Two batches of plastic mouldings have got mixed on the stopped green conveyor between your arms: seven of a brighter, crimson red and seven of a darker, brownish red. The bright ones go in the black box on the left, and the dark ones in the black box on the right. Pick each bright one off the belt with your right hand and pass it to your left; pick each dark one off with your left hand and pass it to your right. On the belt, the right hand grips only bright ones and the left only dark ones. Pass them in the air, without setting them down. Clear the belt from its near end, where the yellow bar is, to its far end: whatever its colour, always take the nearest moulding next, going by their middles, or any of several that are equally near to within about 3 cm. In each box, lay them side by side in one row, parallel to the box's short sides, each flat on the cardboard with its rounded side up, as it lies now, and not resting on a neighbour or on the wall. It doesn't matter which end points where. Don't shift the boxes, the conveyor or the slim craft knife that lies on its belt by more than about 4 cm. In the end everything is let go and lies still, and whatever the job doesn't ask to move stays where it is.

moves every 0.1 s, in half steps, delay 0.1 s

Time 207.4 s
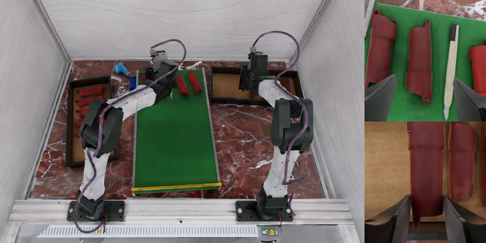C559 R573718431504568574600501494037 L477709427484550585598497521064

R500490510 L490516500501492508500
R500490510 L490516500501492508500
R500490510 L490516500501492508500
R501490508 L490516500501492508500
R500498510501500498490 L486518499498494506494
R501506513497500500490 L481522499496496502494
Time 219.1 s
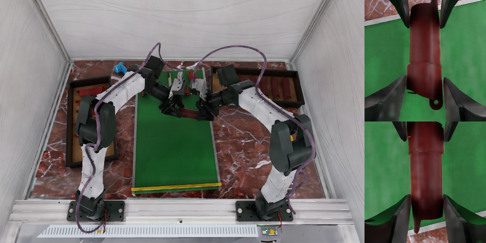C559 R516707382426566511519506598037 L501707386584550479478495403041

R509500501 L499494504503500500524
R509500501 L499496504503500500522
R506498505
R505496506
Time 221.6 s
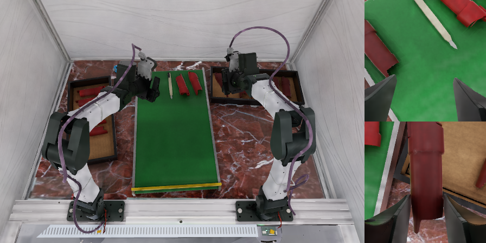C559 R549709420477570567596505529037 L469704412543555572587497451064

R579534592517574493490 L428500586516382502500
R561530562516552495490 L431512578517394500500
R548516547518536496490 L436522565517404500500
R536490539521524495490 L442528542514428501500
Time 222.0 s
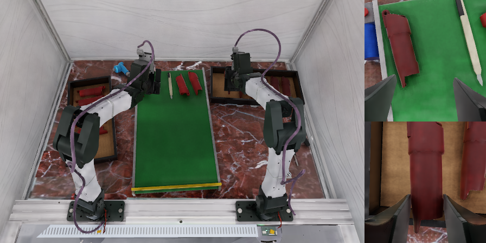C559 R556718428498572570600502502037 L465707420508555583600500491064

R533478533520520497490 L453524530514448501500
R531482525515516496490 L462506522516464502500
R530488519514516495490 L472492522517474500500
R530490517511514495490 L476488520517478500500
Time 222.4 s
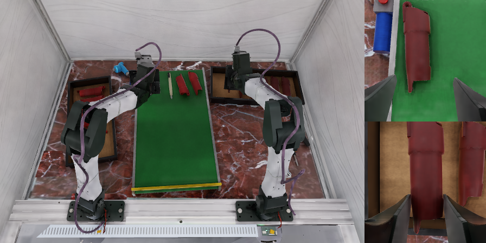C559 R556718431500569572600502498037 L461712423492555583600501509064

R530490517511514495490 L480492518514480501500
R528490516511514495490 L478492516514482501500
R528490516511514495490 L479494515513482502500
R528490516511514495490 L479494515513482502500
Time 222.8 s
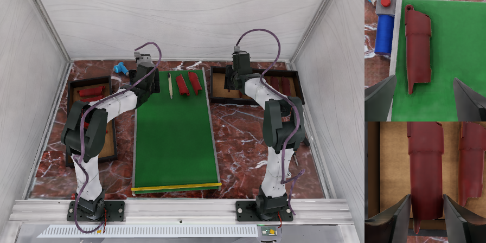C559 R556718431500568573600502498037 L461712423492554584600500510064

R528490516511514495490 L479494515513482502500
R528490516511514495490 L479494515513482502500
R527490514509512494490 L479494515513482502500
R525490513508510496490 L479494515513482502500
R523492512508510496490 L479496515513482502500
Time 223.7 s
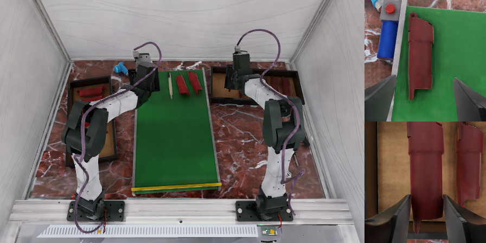C559 R557718432502567574600502496037 L460710425489551586599499513064

R523490509505508496490 L484504501503490502500
R522492511505508496490 L484506501503490502500
R522490511505508496490 L487506501503492502500
R522490511505508496490 L487506501503492502500
R523490509505508496490 L487506501503492502500
R522490511505508496490 L487506501503492502500
R522490511505508496490 L487506501502492504500
R522490511505508496490 L487506501502492504500
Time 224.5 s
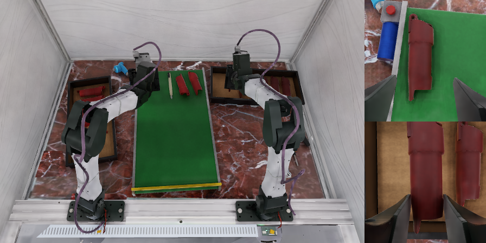C559 R557718432502567574600502496037 L460710425488550586599499514064

R523490509505508496490 L487506501502492504500
R523490509505508496490 L489504502503494502500
R520492510505508496490 L490504500503494502500
R517490510507508497490 L490504500502494501500
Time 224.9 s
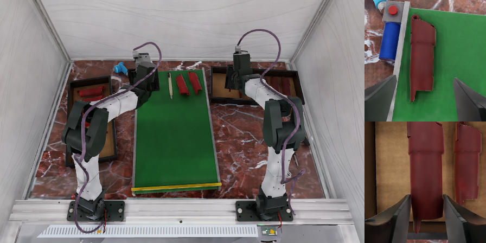C559 R558718432503567574600501495037 L460710425487550586599499515064

R516492509507508497490 L490504500502494501500
R516492509507506497490 L490502500502494501500
R516492509507506497490 L490502500502494501500
R514492508504506498490 L490504500500494503500
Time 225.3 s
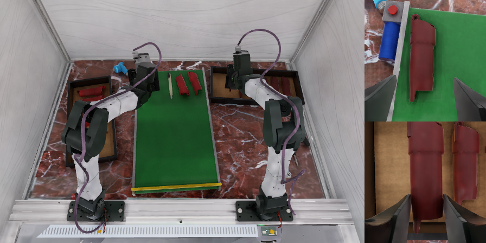C559 R558717432503567575600501495037 L460711425487550586599499515064

R515494506504506498490 L490504500500494503500
R515494506504506498490 L490502500500494503500
R516498512503506500490 L489510502502496501500
R517502517500504500490 L489516502500498500500
R516506519 L489530502
R514506518 L493542503
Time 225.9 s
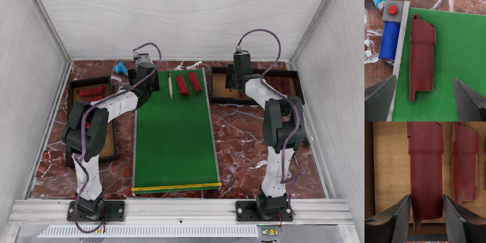C559 R558718433503567574600501494037 L460711425487549586599499515064

R509518511 L494552501
R506528512 L495552504
R506542512 L495542504
R506556509 L495530506
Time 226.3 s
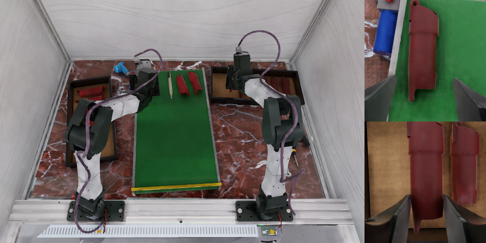C559 R559721434504567574600501494037 L460719424487551585599500515064

R506556505 L497518508
R507544507 L497510508
R506522512506502502490 L496506505
R505510514508502503490 L495504504
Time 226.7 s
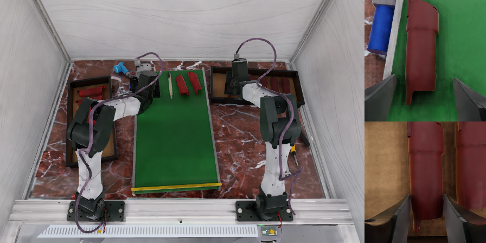C559 R559730433504569572600500494037 L460722425487550585599500515064

R506502512506502502490 L494506501
R506502509504502501490 L494506501
R508504506 L494506501
R508506506 L494506501
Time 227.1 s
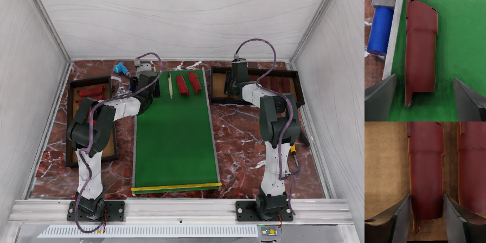C559 R559730433503568573600501494037 L460722425487550586599499515064

R508504506 L494506501
R508504506 L494506501
R508504506 L494506501
R508502506 L494506501
R508502506 L494506501
R508502506 L494502501
R508502506 L494500501
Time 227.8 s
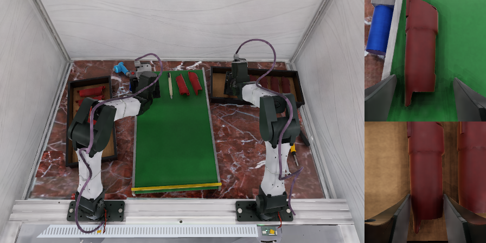C559 R559731433503568573600501494037 L460723425487550586599499515064

R508504506 L494498501
R508504506 L494498501
R508504503 L494498501
R504504501 L494498501
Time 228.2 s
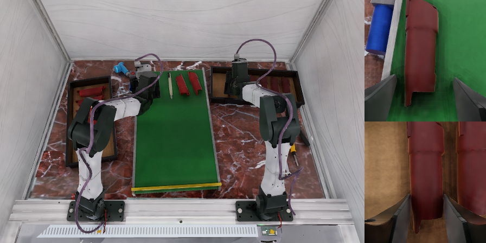C559 R559731434504567574600501494037 L460723425487550586599499515064

R504502501 L494498501
R504502501 L494498501
R504502501 L494498501
R504502501 L494498501
R504502501 L497498500
R504502501
R504502501
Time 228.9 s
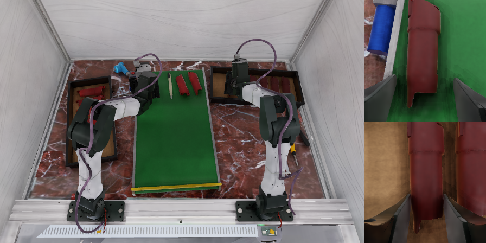C559 R559731434504567574600501494037 L459723425487550586599499516064

R503502500
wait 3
R501502498500502500514 L500498500500500500460
R501502498500502500509 L500498500500500500460
R501502498500502500508 L500498500500500500465
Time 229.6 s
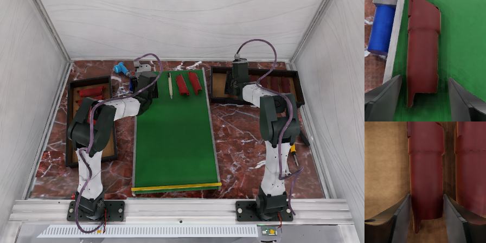C559 R559731434504567574600502493042 L459723425487550586599499516044

L500498500500500500481
L500498500500500500481
L500498500500500500481
L500482500
L500468500
L505428496500506500490
L507390493500512500490
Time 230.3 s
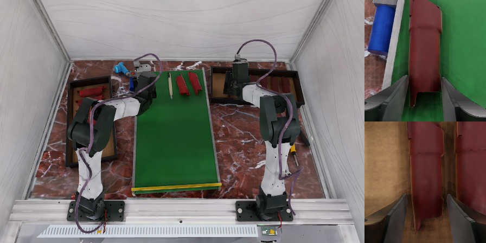C559 R559731434504567574600502493046 L459723425487550586599499516036

L524378478500536500490
L541376468506558499490
R500486500 L553404454506576499490
R500470500 L561444443500586503490
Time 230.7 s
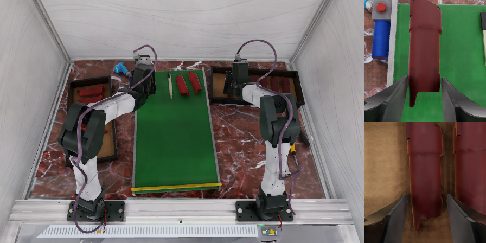C559 R560731434504567574600502493046 L462709422501549587600497501036

R500428497500498500500 L566476436498590506490
R498386496500496500500 L571486436499594504490
R482350477504476501528 L574484432500596503490
R467326454509456501528 L575476431503598500490
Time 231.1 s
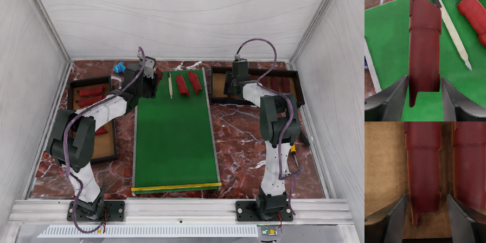C559 R560729433505570571600500493050 L469706415533551579593497463036

R449340424510434503521 L576472429506598499490
R439374404506420502500 L576472426506600499490
R432424389500412500500 L577470425507600497490
R428454384495408496500 L577468427506600495490
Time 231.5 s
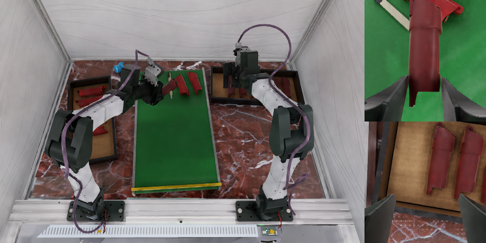C559 R555706425486564575599502517074 L478707406563552558569496428036

R425466382497406498500 L578476430505600496490
R422460379498406499500 L575496423500600497490
R419456377502404501500 L574510415496598499490
R413456375502402504500 L576514405494600498490
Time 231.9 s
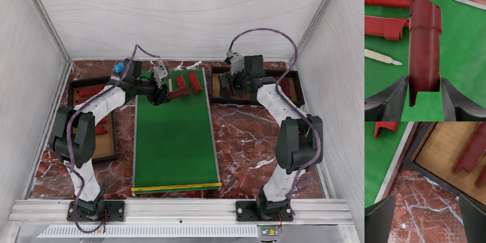C559 R547703410460567563585501553074 L487703401582550529533500406036

R409466370502402504500 L572510404494592495490
R402476365501400506500 L570508403492584494490
R400488366500404507500 L554508411489564495490
R403492371500408507500 L542504424489548495490
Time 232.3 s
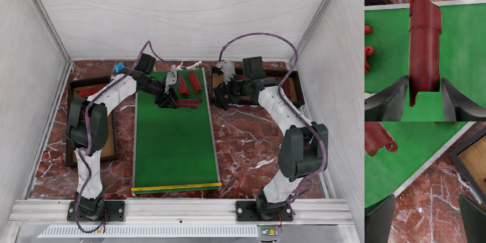C559 R537699396439567543558500582074 L497706395585552496495501400036

R406508395500426507500 L526496440489532495490
R409520417500440507500 L518490454490520493490
R421530445499460509500 L514486463490514493490
R432536468497474508500 L515486469491512491490
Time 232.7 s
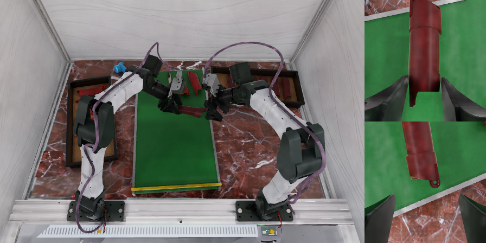C559 R525702384429567522529500596074 L500708390584553485482500402036

R447530484499484509500 L515484469490510493490
R457518491499488509500 L516484472491510491490
R470502491500492510500 L516484472489508492490
R477492491499492509500 L516484472489508492490
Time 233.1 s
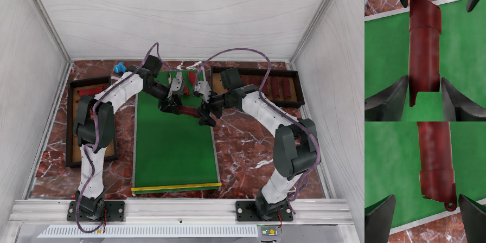C559 R519708383428567517523500597074 L500708390583553485481501402036

R479492488497492508500 L516484472489508492490
R482492484497492508500 L516484472489508492490
R482492484497492508500 L516484472489508492490
R482492484497492508500 L512486477490508493490
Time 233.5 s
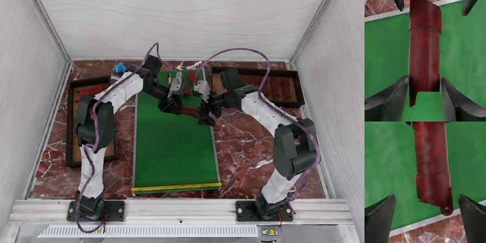C559 R519708383428567518523499597074 L500707389584552483481499402036

R483494483495492506500 L510488483495506494490
R483494483495492506500 L507494490498504496490
R483494483495492506500 L504500495
R485494484495492506500 L502502497
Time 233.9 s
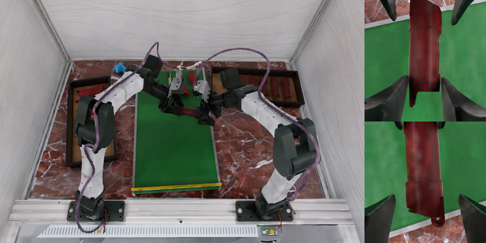C559 R518708384427566518523499597074 L501705387585549480479497402036

R486494482495492506500 L502502497
R486494482495492506500 L502502497
R485494484496492505500 L502502497
R485494484496494505500 L502502497
R487494483496494505500 L502502497
R487494483496494505500 L502502497
R489494485496494505500 L501502498
R488494486496494505500
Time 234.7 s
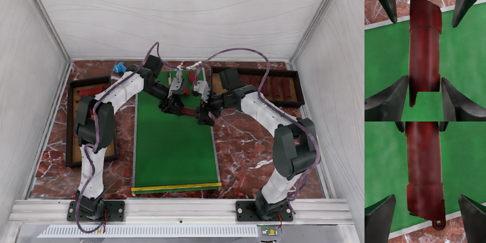C559 R518708383427566518523499597074 L501705387585549480478497402036

R488494486496494505500
R488494486496494505500
R488494486496494505500
R488494486496494505500
R489494487496494505500
R493494490496496505500
R496496492
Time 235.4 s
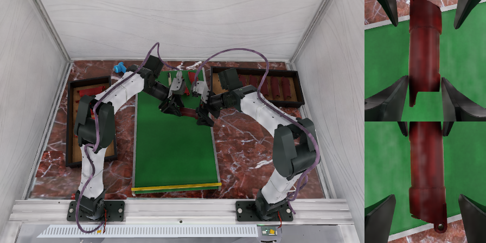C559 R517708382426565516521500598074 L501706387585549479478497402036

R497498493
R499498494
R501498496
R501498496498498499460
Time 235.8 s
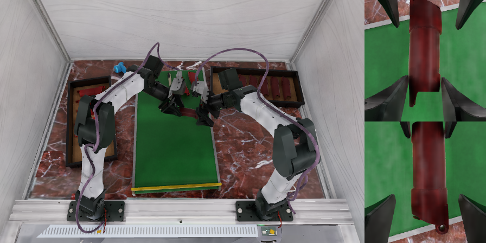C559 R516708382425565515521501598074 L501706387585549479478497402036

R501498496498498499460
R501498496498498499460
R499498494497498500476
R499498494497498500476
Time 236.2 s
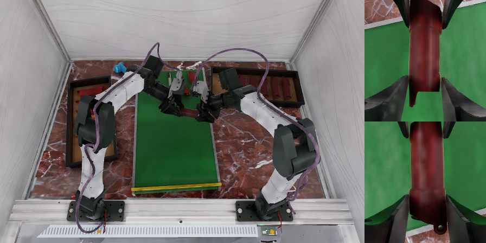C559 R517708382425565516521500598040 L501706386585549479478496403036

R499498494497498500476
R499498494 L500500503502500501529
R499498494 L500500503502500501529
R499498494 L500500503502500501526
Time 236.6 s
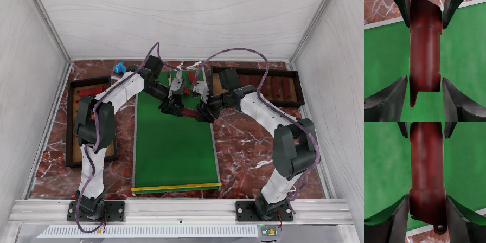C559 R517708382425565515521501598040 L501705387585549479478497403050

L498504499
R499496504 L498506499
R498496506 L498506499
R498496506 L498506499
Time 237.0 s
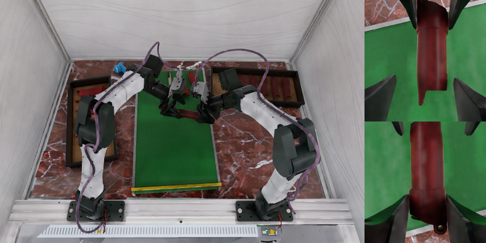C559 R517708380425565513520503598040 L502705387585549480478497402064

R500494507 L483504503
R500494507 L469502505
R512492504 L430492511499494504500
R526488502 L393484519498488506500
R551478522504518501490 L377478520498464513510
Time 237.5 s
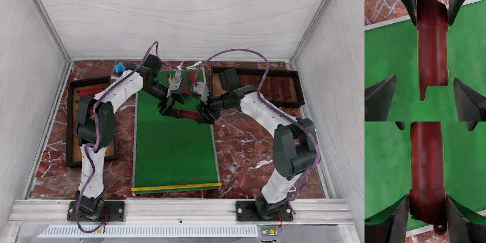C559 R517708380425565512520504598040 L499705388585549480477499403064

R570468543504534501490 L381470510499444522510
R580462573506556499490 L407464492501430530507
R578460591507570497490 L426454501506420536500
R569466606508582496490 L435460518506412536500
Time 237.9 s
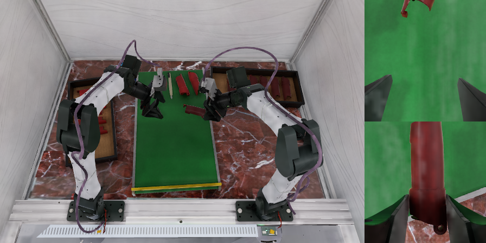C559 R524707384427565521532506594040 L482703387583556497500493400074

R567466620510588497490 L435482525497406538500
R567466632512592497490 L436498523490402537500
R568468641514596498490 L433500521486400537500
R571478645512598497490 L430496518484398535500
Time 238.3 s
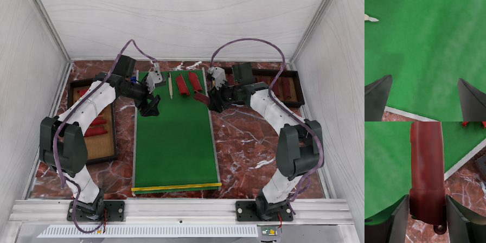C559 R531705396440568543562506578040 L475698387568569524537495407074

R571488640510600497490 L428490514485398534500
R574490640511600495490 L423488511482396532500
R574488637512600497490 L422480505481396530500
R573496634515600496490 L422474505480396528500
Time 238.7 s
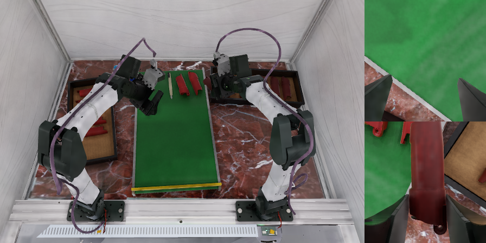C559 R537706413464570561588504547040 L468698387544581538572494431074

R572502629515600496490 L422482503477396525500
R566524607515586496490 L422498495469398522500
R558538587515572496490 L419508489465398521500
R546536553514552495490 L420506484464398519500
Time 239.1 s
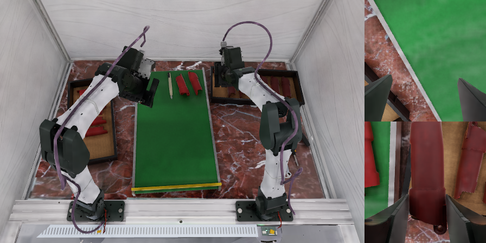C559 R544712429491571570599502511040 L462694388521589541594494466074

R532520541517536497490 L420502481464400516500
R523490536520524497490 L418498480469406512500
R518476533521518498490 L419500479472414512500
R517478525517514497490 L432502478479432512500
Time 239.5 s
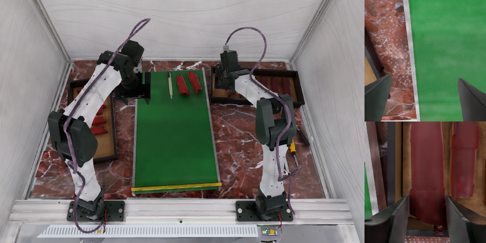C559 R546719432500571570600502498040 L457693387505595530600493507074

R518482520515514496490 L446500483483448513500
R517484517514512495490 L458502490491464513500
R519484518514512495490 L462502495495476514500
R517484517514512495490 L464502499499482514500
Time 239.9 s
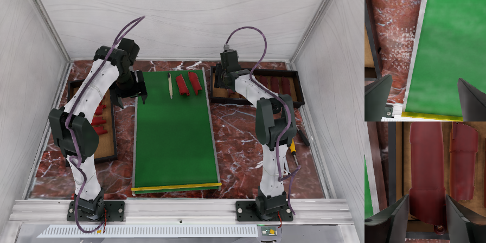C559 R546718432500570571600502498040 L453693385500598521596494527074

R517484517514512495490 L464502501501486516500
R518486516512512497490 L465502504502486514500
R518486516511512495490 L465500504502488514500
R518486516511512495490 L465500504502488514500
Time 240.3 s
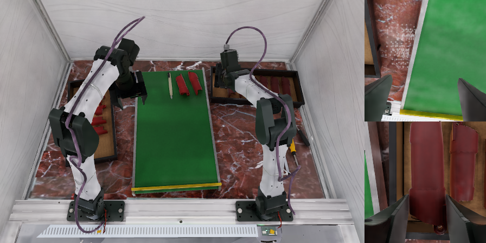C559 R546718433500570571600502498040 L453693384500598520596494529074

R518486516511512495490 L465502504502488514500
R518486516511512495490 L464500506502488514500
R518486516511512495490 L464500506502488514500
R517486515511512495490 L464500506502488514500
R513488512510510497490 L464502506502488514500
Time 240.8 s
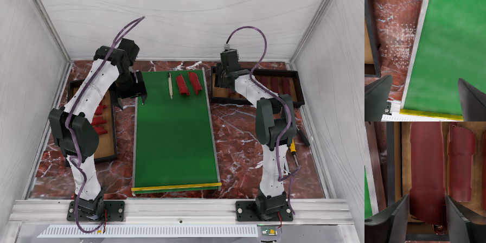C559 R547718433502569573600501495040 L453693384499598520595495529074

R510492507507506497490 L466502505502490514500
R506496502 L469502505502490514500
L473502503502492514500
R504500498 L475502504503492512500
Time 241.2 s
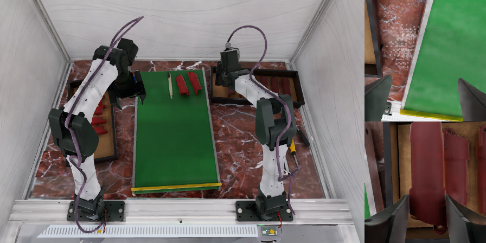C559 R548716435505567575600501493040 L452693385498598520595496531074

R504500498 L476502502502494511500
R504500498 L478502504502494511500
L478502504502494511500
L478502504502494511500
